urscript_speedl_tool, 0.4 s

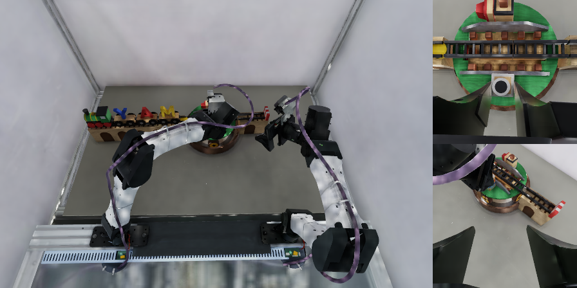R 183 651 483, -68 35 64, 68 -1 73, 84. L 0 771 591, -6 60 80, 100 1 7, 32. Camera 902, 1 84 54, 100 -2 0

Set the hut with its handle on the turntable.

speedl(in_tool([0.000, 0.000, 0.000, 0.00, 0.00, 0.00]), a=5) # right
rq_move(1) # right
speedl(in_tool([-0.044, -0.011, 0.015, 0.01, -0.07, 0.05]), a=5) # left
rq_move(202) # left
